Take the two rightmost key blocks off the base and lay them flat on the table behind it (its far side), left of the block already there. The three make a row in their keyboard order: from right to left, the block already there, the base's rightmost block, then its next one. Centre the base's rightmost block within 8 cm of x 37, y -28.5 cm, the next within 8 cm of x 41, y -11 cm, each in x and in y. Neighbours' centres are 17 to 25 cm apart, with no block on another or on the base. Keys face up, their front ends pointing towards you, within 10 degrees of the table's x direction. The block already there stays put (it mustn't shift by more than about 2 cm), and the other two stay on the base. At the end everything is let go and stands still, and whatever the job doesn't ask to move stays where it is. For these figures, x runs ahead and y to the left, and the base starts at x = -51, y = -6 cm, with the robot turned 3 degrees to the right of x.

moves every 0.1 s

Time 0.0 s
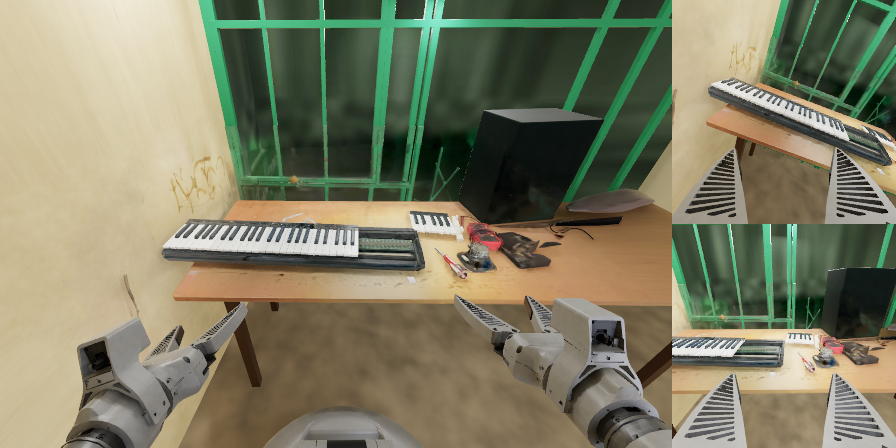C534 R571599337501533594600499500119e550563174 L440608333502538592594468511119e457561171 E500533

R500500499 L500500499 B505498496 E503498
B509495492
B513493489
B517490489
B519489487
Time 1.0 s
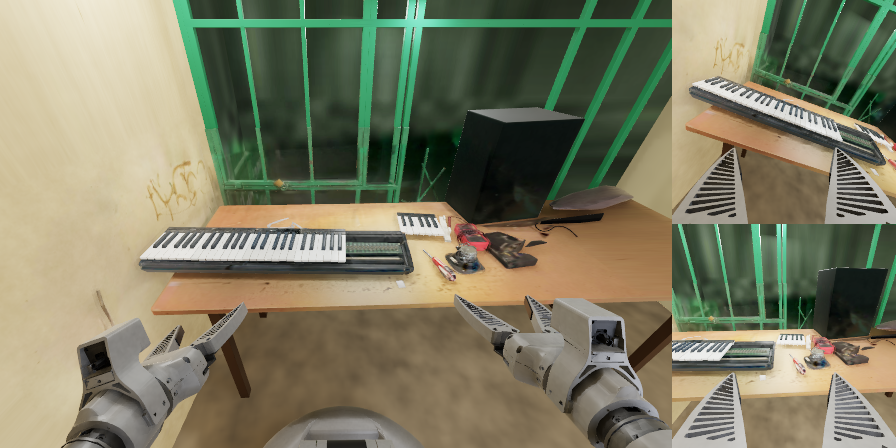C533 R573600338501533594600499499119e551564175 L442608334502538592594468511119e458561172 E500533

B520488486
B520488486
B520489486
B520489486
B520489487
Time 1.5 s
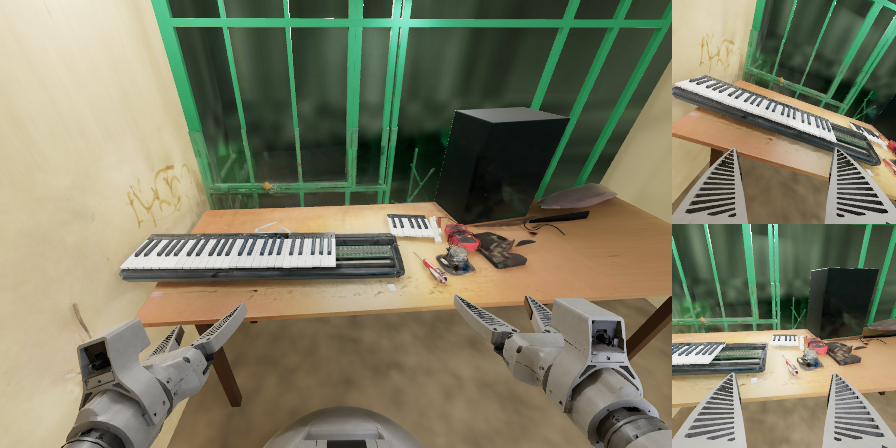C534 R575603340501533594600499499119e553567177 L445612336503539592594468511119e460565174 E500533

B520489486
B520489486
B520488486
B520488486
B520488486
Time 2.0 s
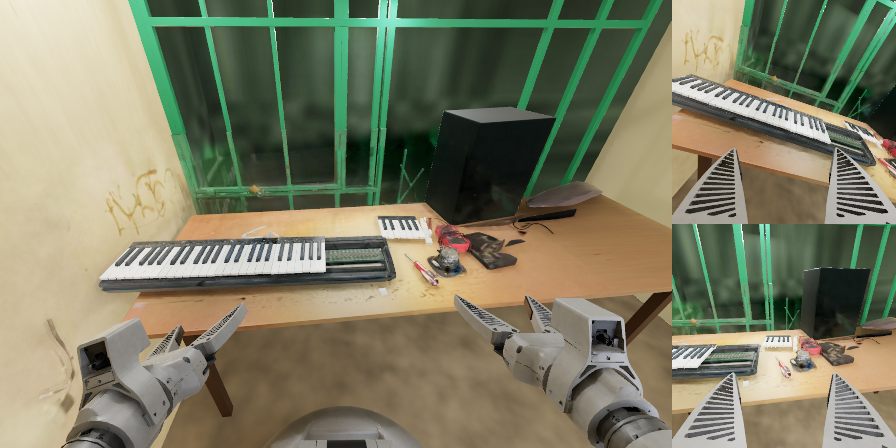C533 R571596338500533594600499500119e551560174 L440604333501539592594468512119e458558170 E500533

B520489486
B520489486
B520489486
B520489486
B520489487
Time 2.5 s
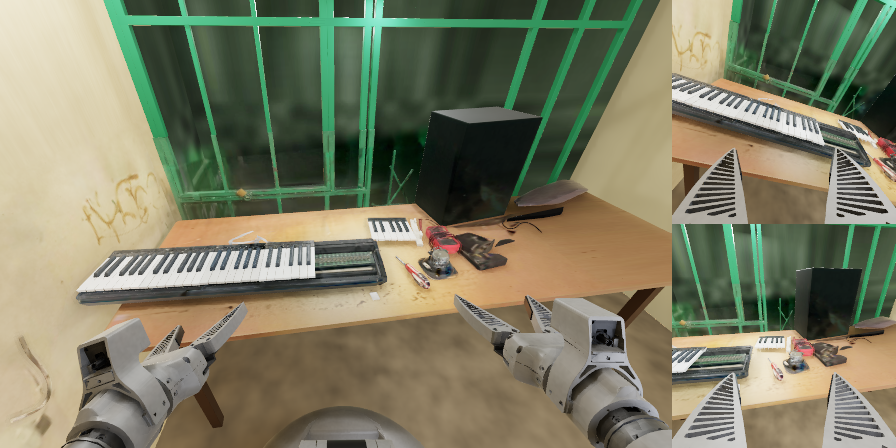C533 R573595336501533594600499499119e551559173 L442603332503539592594468511119e458556170 E500533

B520489487
B520489486
B520489486
B519489486
B520489486
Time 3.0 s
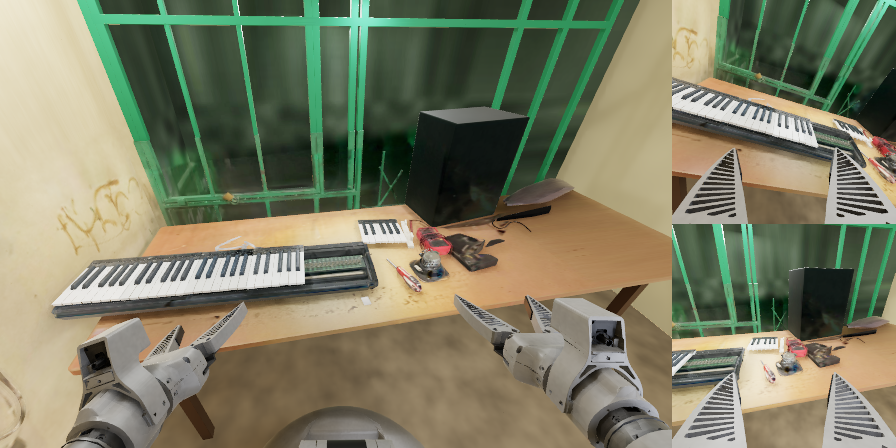C534 R576604335502533594600499498119e552568172 L446612333504539592594468510119e460566171 E500533

B520489486
B520489486
B520489486
B520489486
B520489486
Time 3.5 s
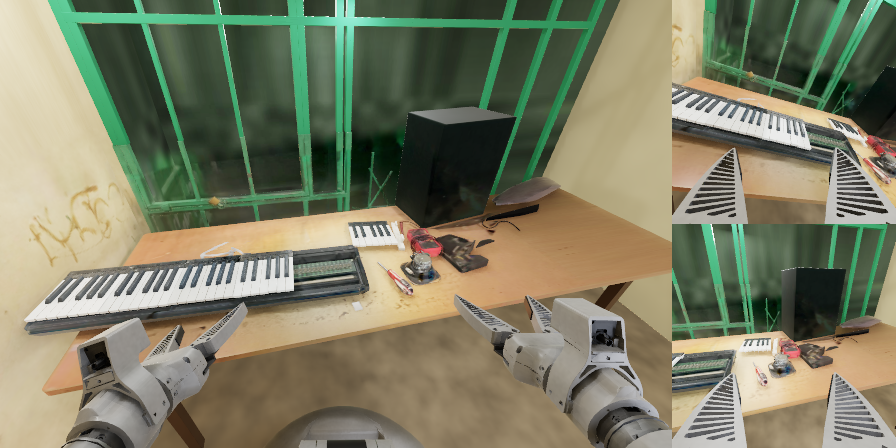C533 R572598338501533594600499499119e549562175 L441606335503539592594468510119e457560172 E500533

B520489486
B520489486
B520489487
B520489487
B520489486
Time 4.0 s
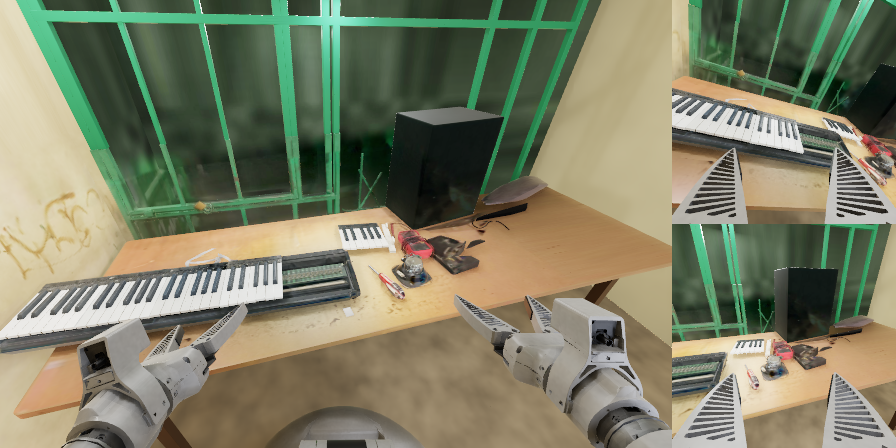C533 R572598336502533594600499499119e550562174 L442606334503539592594468510119e457559171 E500533

B520489486
B520489486
B520489486
B520489486
B520489486
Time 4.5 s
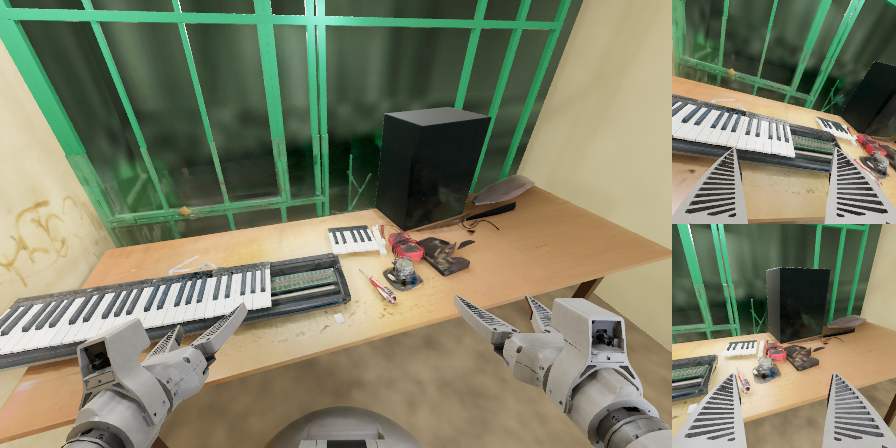C533 R573598337502533594600499499119e550562174 L442606334503539592594468510119e457559172 E500533

B520489486
B520489486
B520489486
B520490486
B520490486
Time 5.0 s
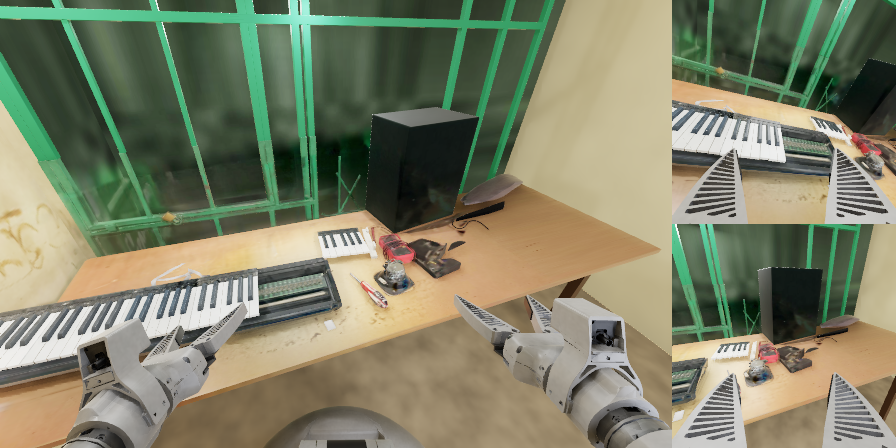C533 R573598340501533594600499499119e550562177 L442606337503539592594468510119e457559174 E500533

B520490486
B516492491
B512494495
B508497498
B505498499
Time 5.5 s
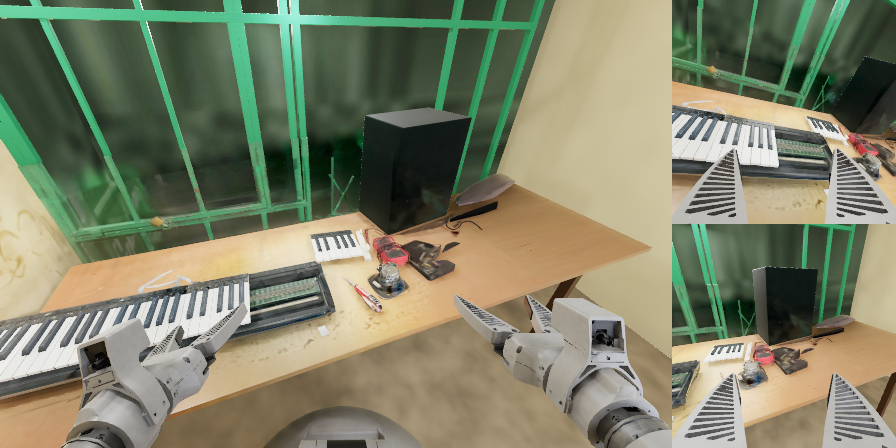C533 R572599336501533594600499499119e550563173 L442607333503539592594468511119e457561170 E500533

hold
hold
hold
R487502507499499500460 L496503505499500501460
R474505514499497500460 L492506509498500501460
R476502514499497499460 L494504509499500501467e478515507
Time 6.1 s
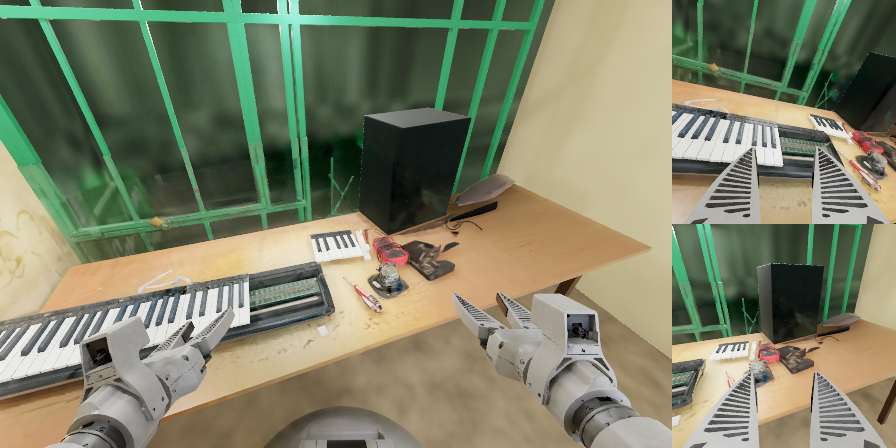C533 R567601338500534594600499501075e551566174 L440609334502541591594469511074e457564172 E500533

R476503514499497499460 L494503511499499501491e472515507
R471504517499496499460 L492506512498500502500
R469504519498496499460 L492507513497500502500
R481502513499497499474 L495504509e480513510
R481500513499497499495 L495503510499500501500e477512510
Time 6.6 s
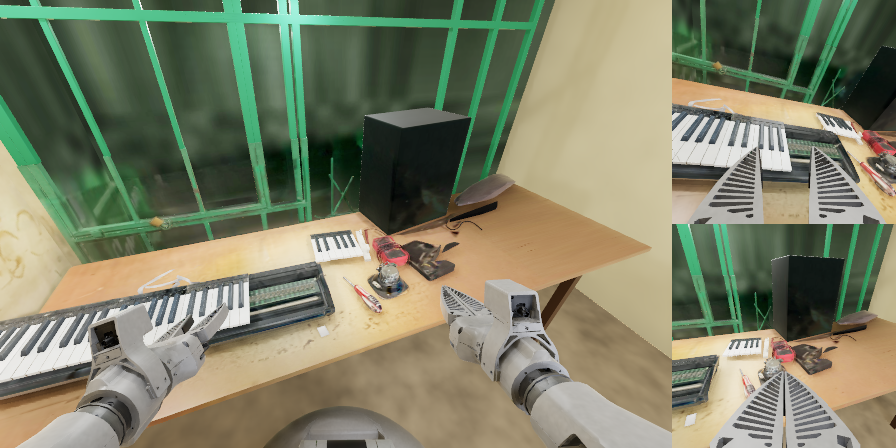C533 R554603345494538592600498507000e555578183 L435612339499544590595472514064e446573178 E500533

R473504515498496499500 L492507511497500503500
R469504519498495499500 L491508513496500503500
R482501513499497499500 L495503509
R482501513499497499500 L495503510499500501500e486512513
R474504516498495499500 L492507511497499502500e484516519
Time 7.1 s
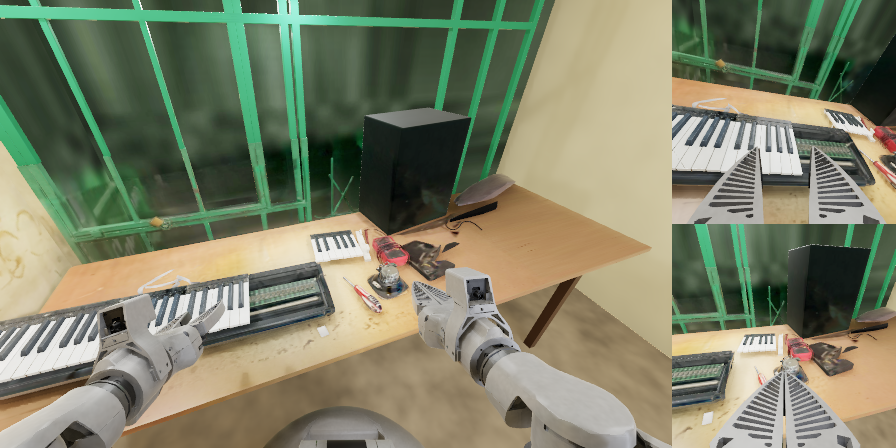C533 R541606351488542590599498514000e555588194 L431616343497549587596476517064e440581185 E500533

R470504519498494498500 L490508513496499503500
R482501513499497499500 L495503509
R482501514499497499500 L495503509498500502500
R474504516497496499500 L491507510496500502500
R470504519497495499500 L490508513496499503500
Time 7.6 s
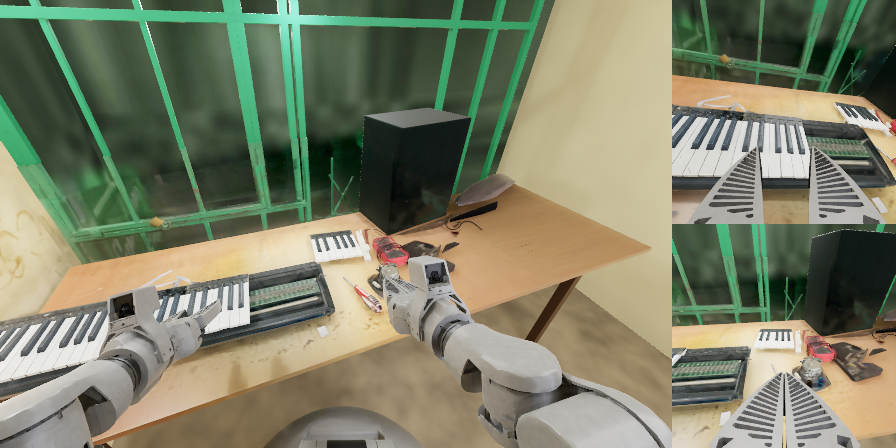C533 R527609358481546587597498522000e554597210 L427619348494554584596481519064e437589195 E500533

R483500514499497499500 L494503510e487509517
R482500514499497499500 L494503510498500502500e484507517
R473504516498495499500 L490506511496500503500
R469504519498494499500 L490507513496499503500
R480501512499496499500e489503522 L494503510
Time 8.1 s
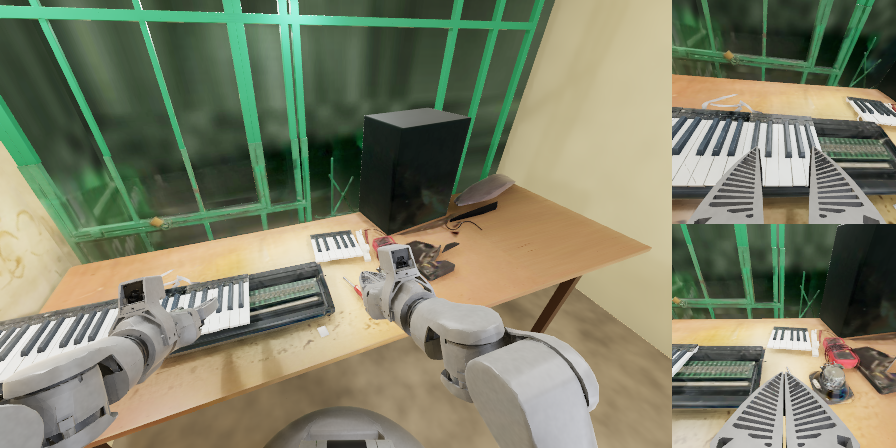C533 R516611365476550583595497530000e550601225 L423622352490558581597486522064e432594207 E500533

R479502512498496500500e487502522 L494504510498500501500e485503516
R472506515497496500500 L491507510496500502500e481504522
R468506519497495499500 L487507513496499504500
R480502513499497499500 L493503509498499503500
R481503512499497499500 L494504509498500502500
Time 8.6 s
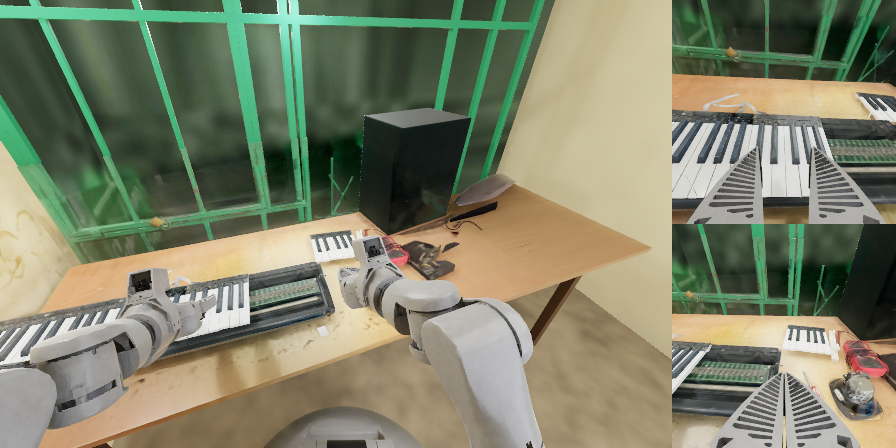C533 R504615371470554579593497537000e544602236 L419625357488562578597491523064e427597216 E500533

R474508515497496499500 L490507510496499502500e482500520
R469509518497495499500 L488507513496499503500e479500523
R479503511498496500500 L489503510498500503500
R481505511499497500500 L494503509498500501500
R474512513498496500500 L492506510497499502500
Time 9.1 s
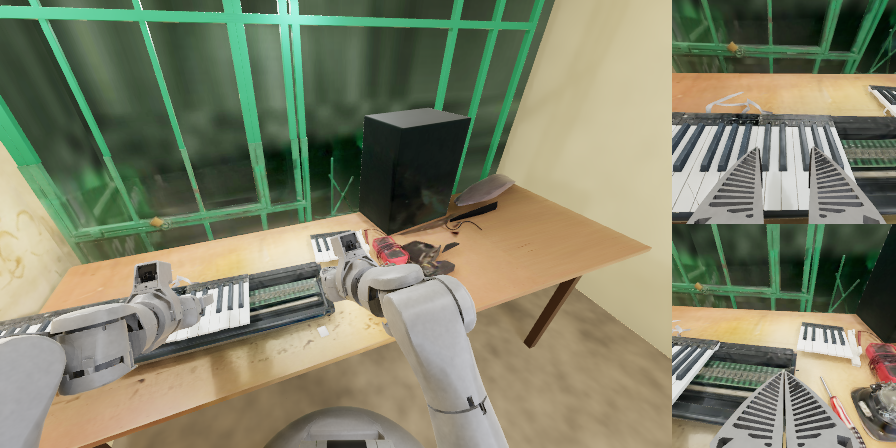C533 R494619377466557575591498542000e539600243 L415628361485566574597495524064e422597223 E500533

R469512516498495500500 L490506512498499502500e481495515
R478506511499497500500 L494504508e476491506
R483506509499498500500 L491503506499500502500
R483510508499497500500 L494504506498500501500
R484510508 L495503507
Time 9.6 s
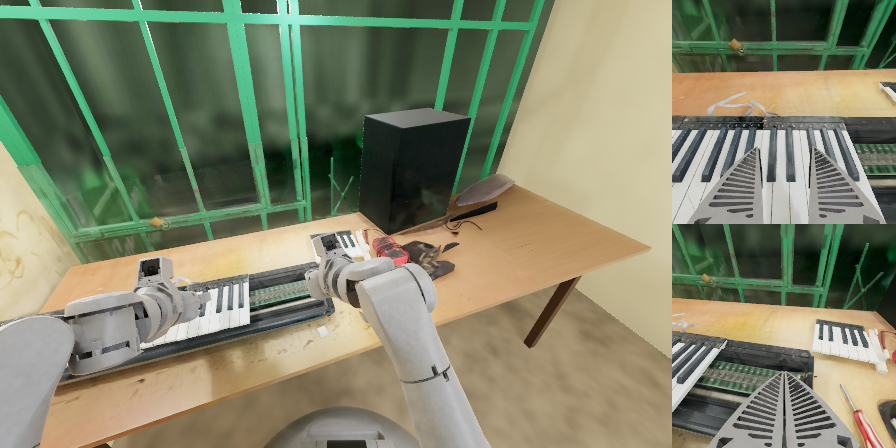C533 R483627382463560571588498547000e535599250 L411631365482568572597498526064e416596229 E500533

R488508506500498500500 L497502506499500501500e483492506
R492507504 L497502505e480489504
R495507504 L494502503
R497506503499499501500 L496502502
R498506502 L499502502499500500500
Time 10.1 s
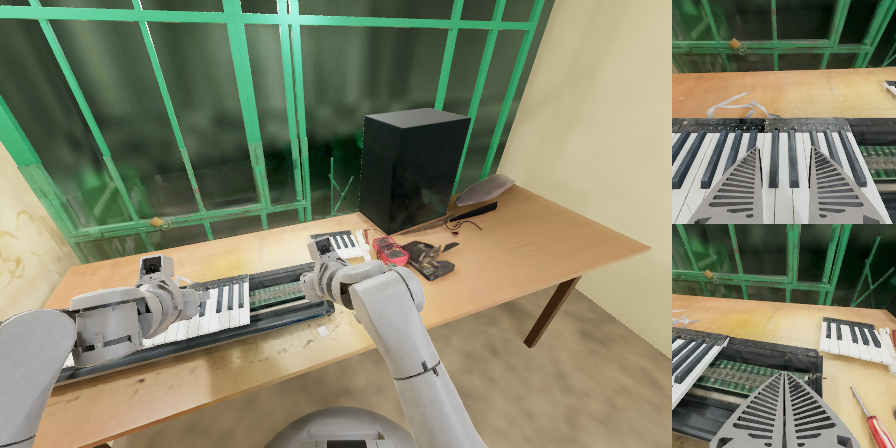C533 R480631384461561570587499549000e535598251 L409632366482568571597499526064e411593230 E500533

R498505502 L499501502e488493504
R498504502 L499501503e485491503
R499504502500499500500 L495501502
R498505501 L498502501
R499503502
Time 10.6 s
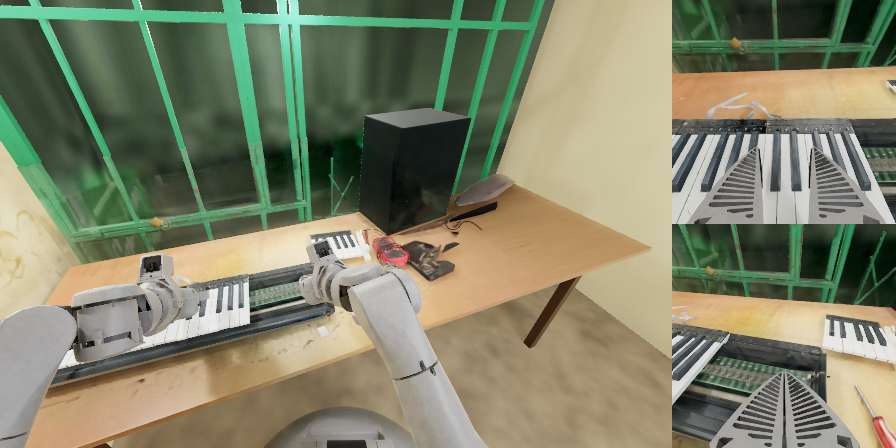C533 R479633384461561569586499550000e535599251 L409633367482568570597500526064e407591231 E500533

Le493495502
Le493495502
R501499502
R501499501
R500499501
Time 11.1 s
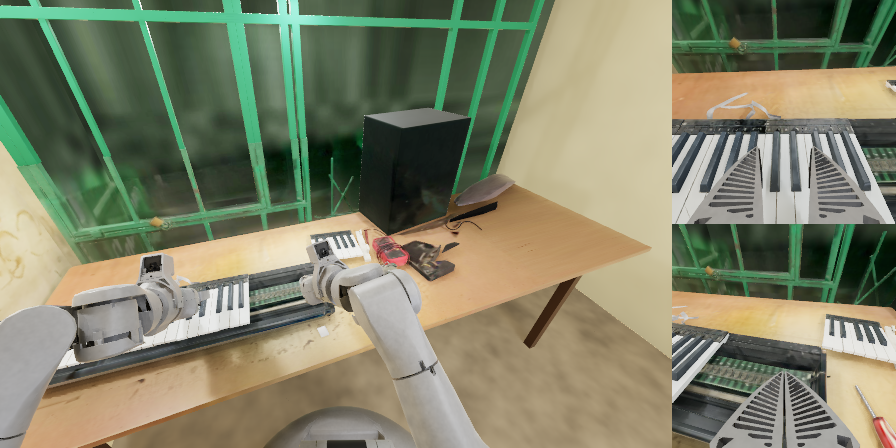C533 R479634384461561569586499550000e535599251 L409633367482568571597499526064e406590231 E500533

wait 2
R498506504 L499506504499499501500
R497511506 L498511507
R498512506 L495508509
R498507504 L497505507
R499506503 L498504505
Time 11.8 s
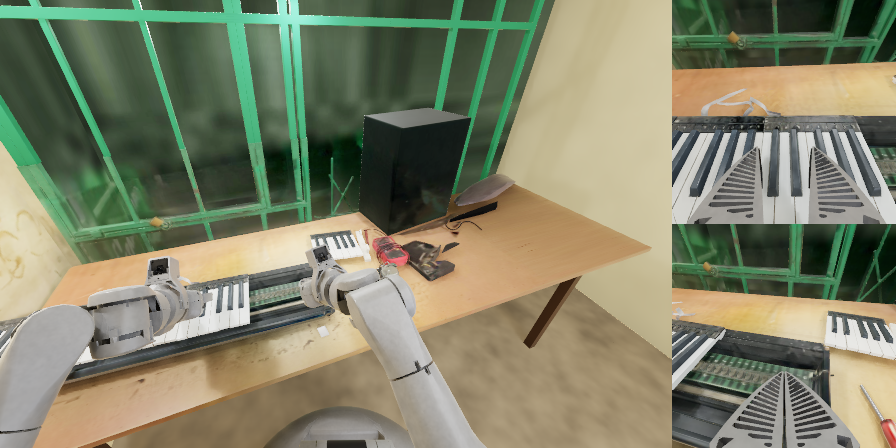C533 R478638386461561569586499550000e535599251 L408637370481569569596500526064e405590233 E500533

R499506503 L498504504
R499506503e505502504 L498504503
R499505503e506502505 L499503502
R501503503 L499503501
R498503502 L499503501
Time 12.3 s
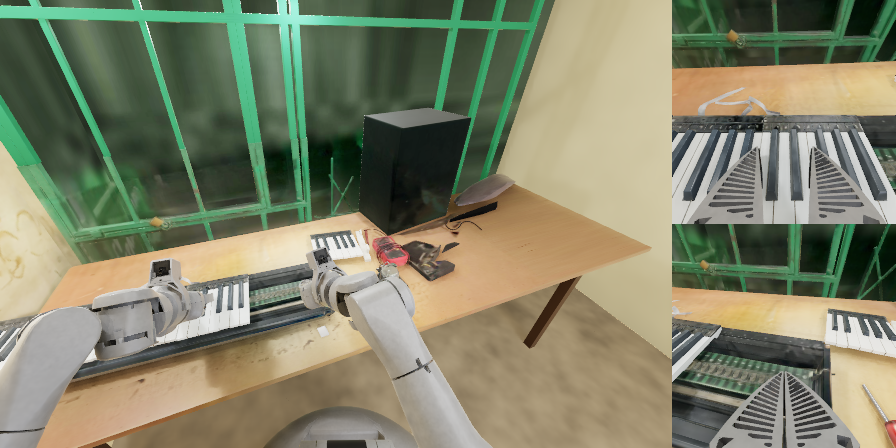C533 R478641387461561569587499550000e537599252 L408639371481569570596500526064e405589233 E500533

R498504502 L499503501
R498503501 L499502501
L499501500501500500460
L499501500501500500460
L500501499500500500460
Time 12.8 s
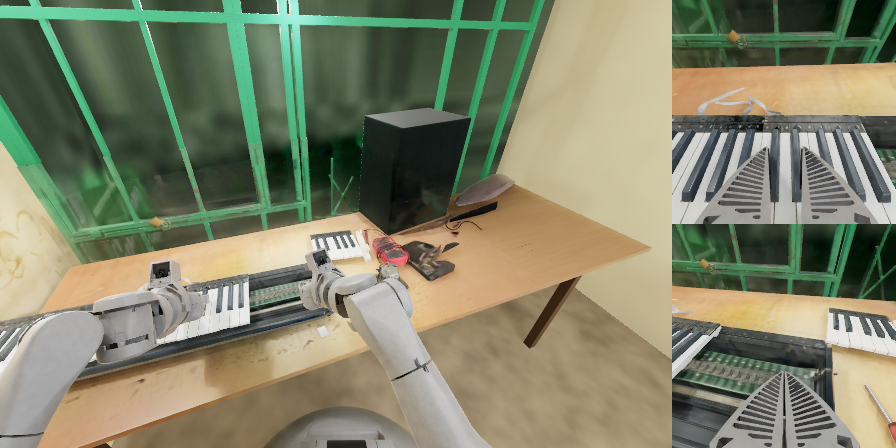C533 R477642388461561569586499550000e537599253 L408640371480568570596500527040e405589232 E500533

L501501499499500500461
L501501500499500500461
L501501500500501500461
hold
hold
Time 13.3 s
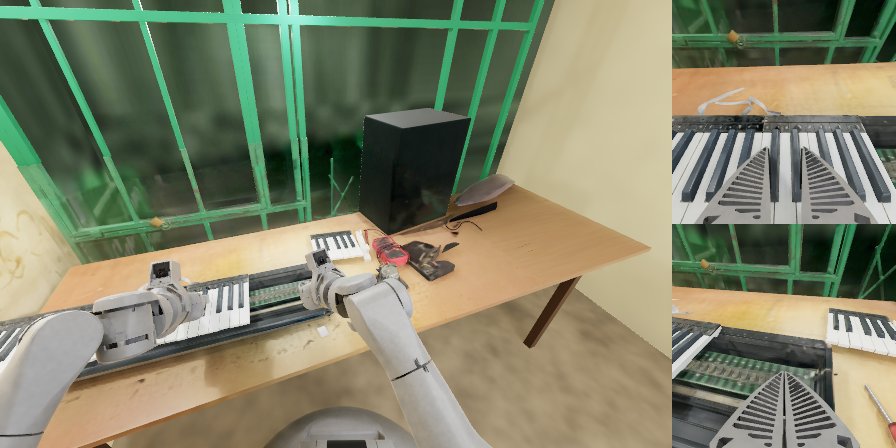C533 R477642388461561569586499550000e537599253 L408640371481568570596500527040e405589233 E500533

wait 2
L500499500
L500497501
L500496502
L500495502
L500494502
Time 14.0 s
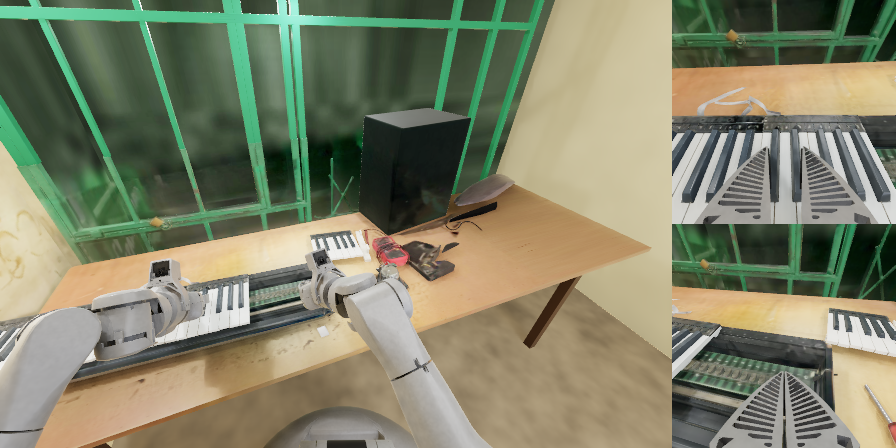C533 R477642388461561569586499550000e537599253 L408639371481569570597500526040e405589233 E500533

L500493502
L500490502
L500486502
L500481503
L501476504
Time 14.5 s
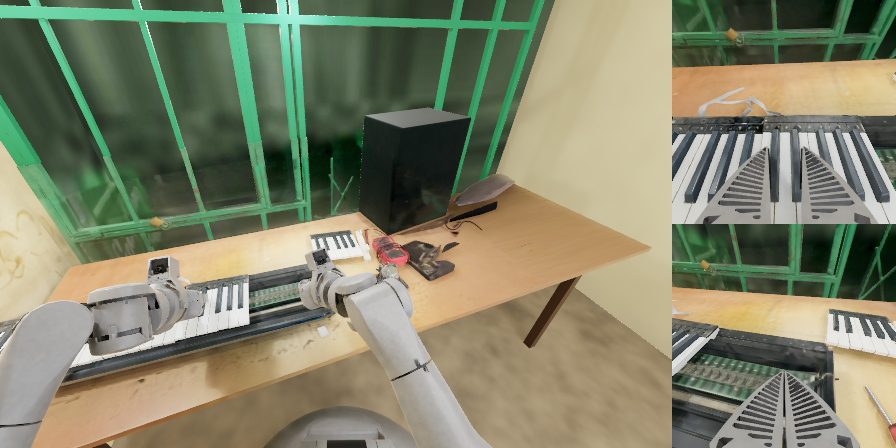C533 R477642388460560569586499550000e537599253 L408637370481570569597500526040e405589234 E500533

L503471506
L504472506
L503484503e494496508
L501492503e492494504
L498497501
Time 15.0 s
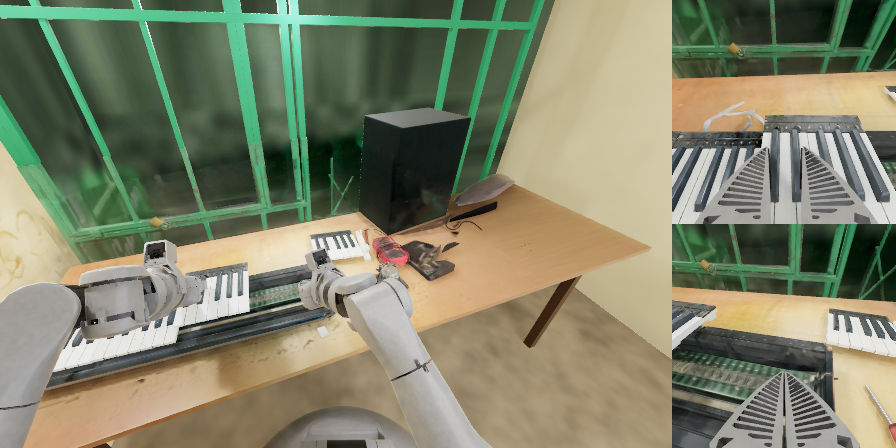C533 R477642388460561569586499550000e537599253 L409628371481569570597500526039e405589237 E500533

hold
L500498501
L500498501
L500498501
L500498501
L500498501
L500498501
hold
L505499514
L509498526
L508496534500498500490
L508495537e533518543
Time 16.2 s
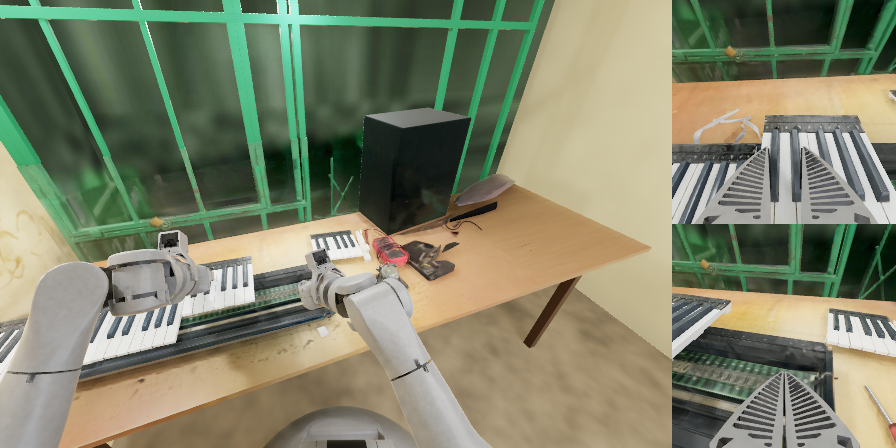C533 R477642388460561569586499550000e537599253 L412629381480569569596501527039e410593249 E500533

L518496534501499498490e522508536
L512495533
L511497535501498500490
L510496537
L507496525
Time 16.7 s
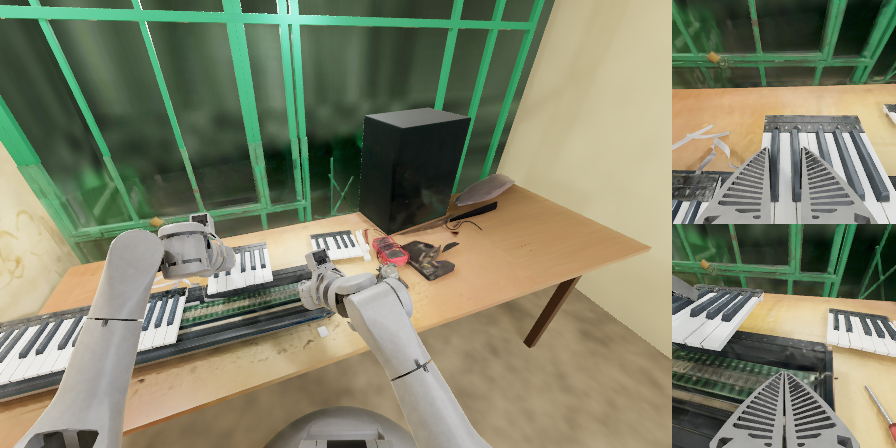C533 R477642388460561569586499550000e537599253 L418628397479569569596500529039e417593266 E500533

L507495525501498500490e513497525
L510497531e517496531
L516497537500498499490
L509496526
L508496526
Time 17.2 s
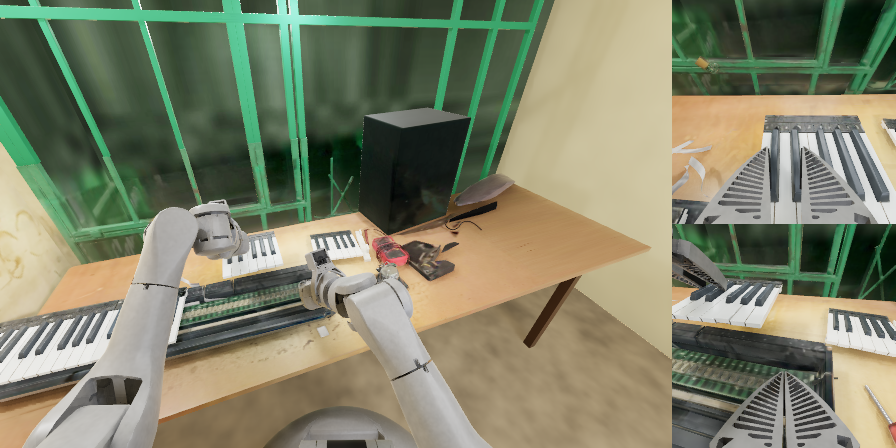C533 R477642388460561569586499550000e537599253 L423628411477569568595500532039e423590279 E500533

L509499531501498500490
L512499536e518489529
L508497525e518494521
L513501524500499499490
L512507529
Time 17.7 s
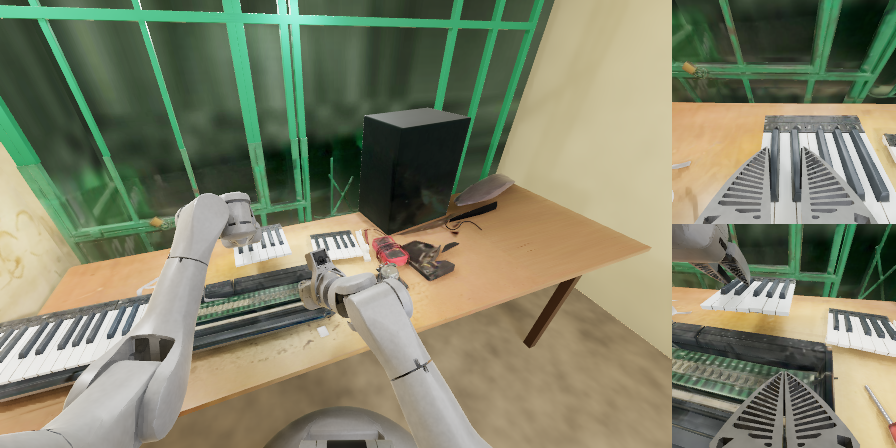C533 R477642388460561569586499550000e537599253 L427630424475569568594501534039e428586290 E500533

L514508535501498499490
L507503524
L507510519
L507520521e515491515
L507524522500499500490e517488517
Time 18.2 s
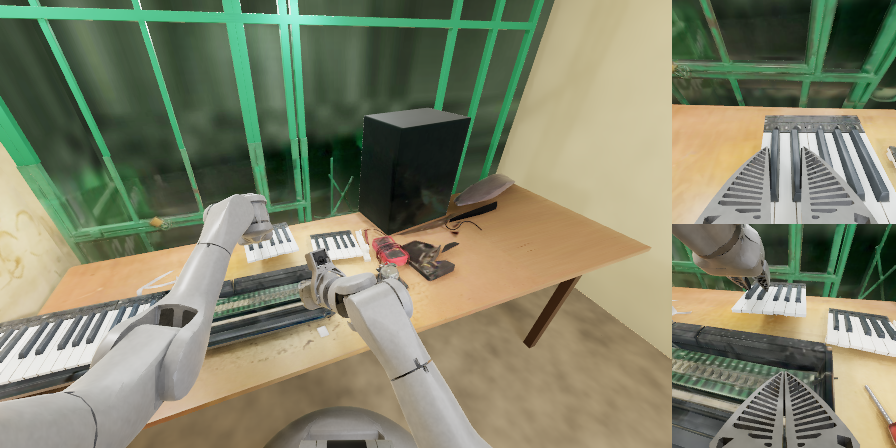C533 R477642388460561569586499550000e537599253 L430638436474569568593500536039e432580298 E500533

L511515515
L506514509
L502517505
L502518502
L501513502
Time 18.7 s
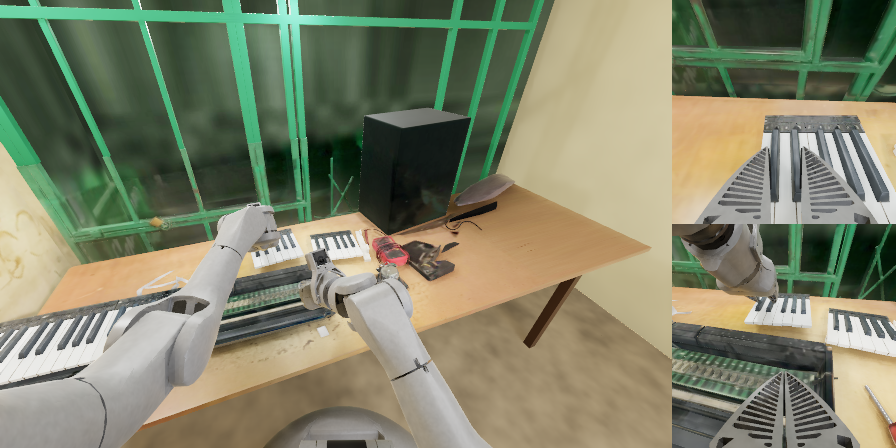C533 R477642388460561569586499550000e537599253 L432647440474569567593500537039e435577301 E500533

L501510502
L501508501
L501506501
L501506501
L502505501
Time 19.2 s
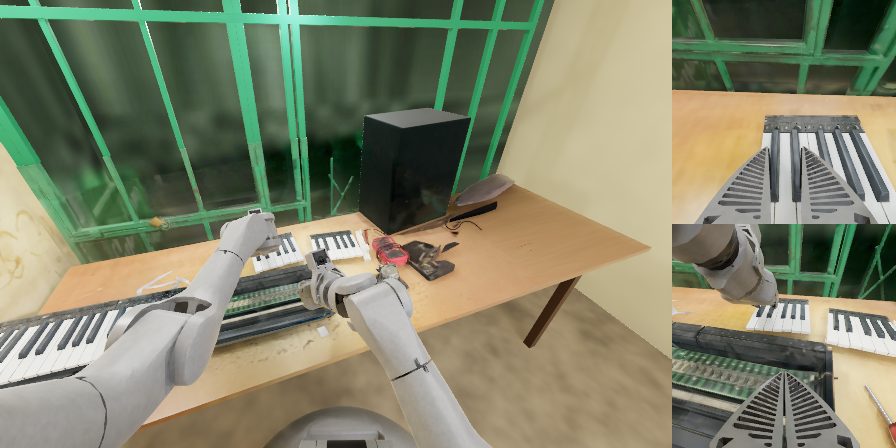C533 R477642388460561569586499550000e537599253 L432651440474569567593500537039e435577301 E500533

L502504501
L502504502
L501504502
L501501501
hold
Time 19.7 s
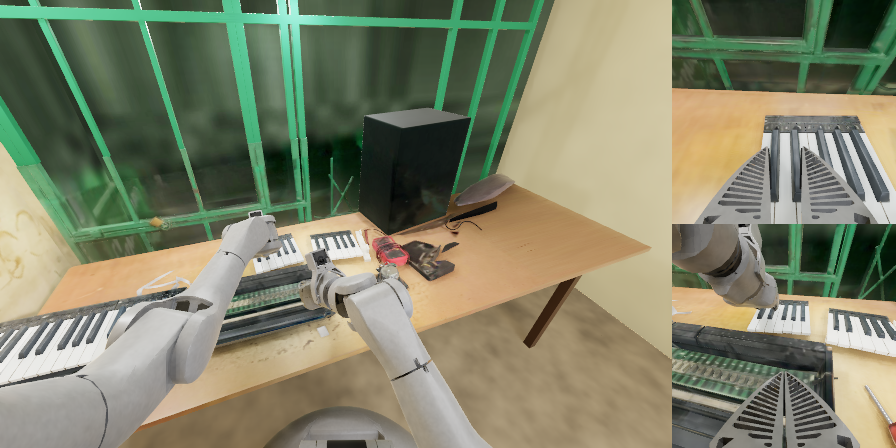C533 R477642388460561569586499550000e537599253 L432653440474569568593499537039e436577302 E500533

L502501499
L502501499
L502501499
hold
L502501499
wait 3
L500501500499500501522
L500501500499500501522
L500501500500500500520
L499499500500500500505
hold
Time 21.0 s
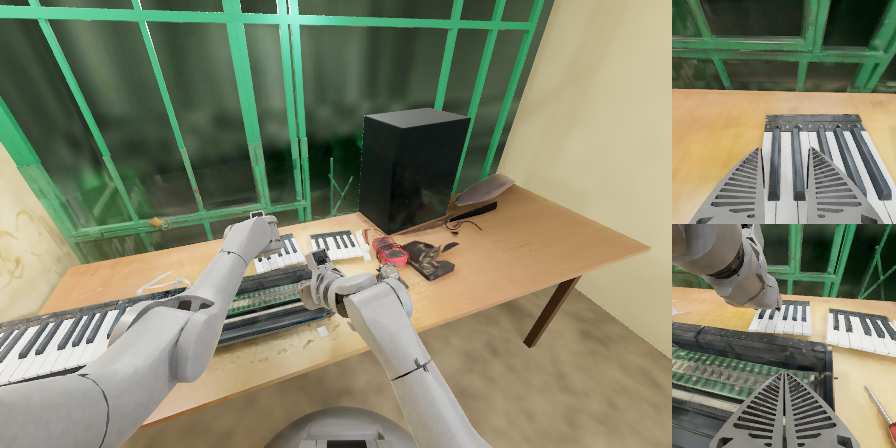C533 R477642388460561569586499550000e537599253 L433653440473569568593500536058e436577302 E500533

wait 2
L498487498500500500506
L496475495500500500506
L492469492
L489469488
L490474489
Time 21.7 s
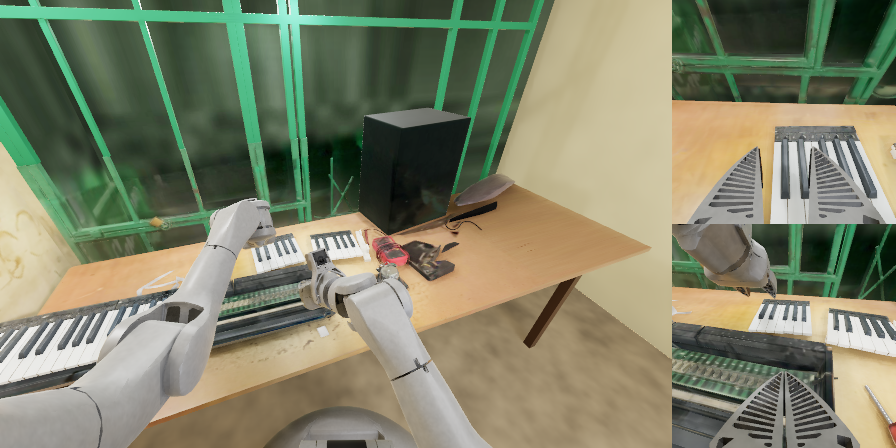C533 R477642388460561569586499550000e537599253 L430640436473569568593501536064e433580298 E500533

Re506502503 L488480485
Re506502504 L483481479
L480481476500501500500
L480487473
R499498500 L478493471e494517475
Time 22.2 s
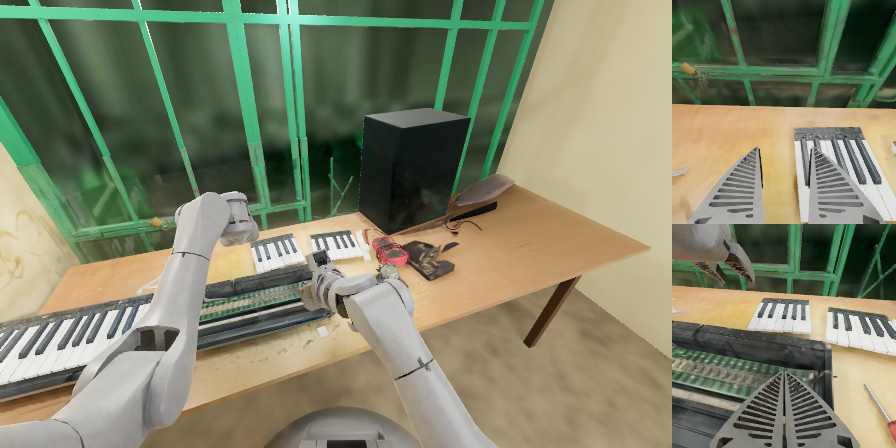C533 R477642388461561569587499550000e538599253 L421631425474569568594500535064e429586289 E500533

R499498500 L478496470500501500500e494516475
L480498470
L479501470
L478502470500502500500
L478503470
